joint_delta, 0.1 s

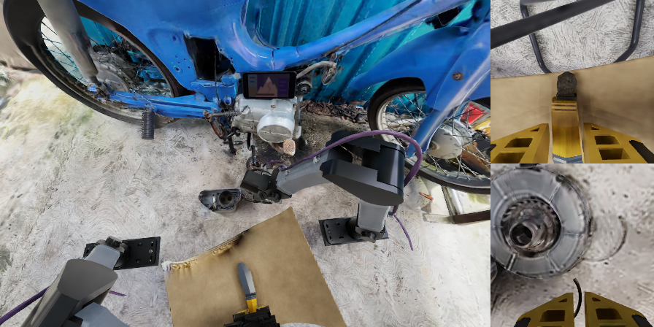R joints 63 119 48 -14 9 73, 163 -99 63, 18 1 -98, -17 -98 -4, 3. L joints -119 118 106 -78 -13 55, -158 -2 283, 20 -11 -97, -9 99 -13, 19. Camera -31 29 810, 41 -9 -91, -10 -99 5

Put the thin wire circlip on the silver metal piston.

R543541600387501558499 L503506500506507491481
